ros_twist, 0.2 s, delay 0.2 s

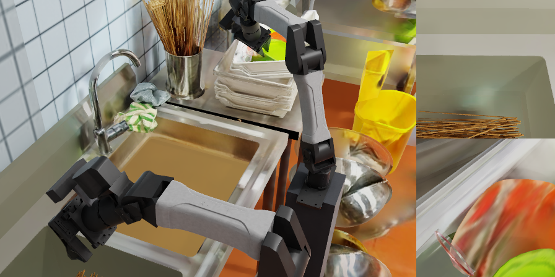R 299 -648 459, 9 -61 -79, -35 -76 55, 19. L 338 311 497, 76 1 -65, 2 -100 0, 72. Camera -166 816 1287, 33 -71 -62, -91 -42 0

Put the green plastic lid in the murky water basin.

right_twist: {linear: {x: -0.002, y: -0.002, z: 0.000}, angular: {x: 0.01, y: 0.02, z: 0.01}}
right_gripper: {position: 0.000}
left_twist: {linear: {x: 0.000, y: 0.000, z: 0.000}, angular: {x: 0.00, y: 0.00, z: 0.00}}
left_gripper: {position: 0.073}
